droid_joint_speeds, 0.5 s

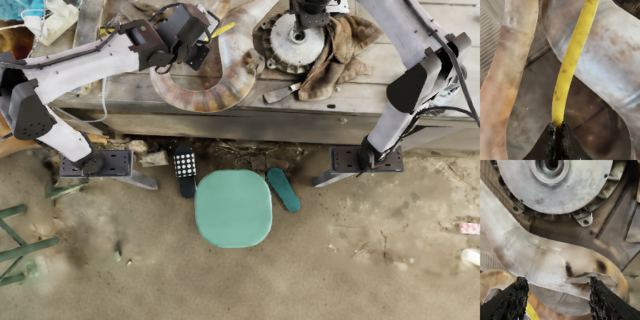R joints 34 104 107 -78 -5 111, 312 -171 217, 17 22 -96, -95 -21 -22, 44. L joints -56 97 77 -37 -18 -9, 285 74 156, 54 -26 -80, -62 -77 -17, 6. Camera -168 -30 904, 19 0 -98, -1 -100 -1

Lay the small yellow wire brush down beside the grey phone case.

[-0.09, -0.12, -0.13, -0.01, 0.00, 0.00, 0.52, 0.20, -0.37, -0.39, 0.03, 0.07, -0.07, 1.00]
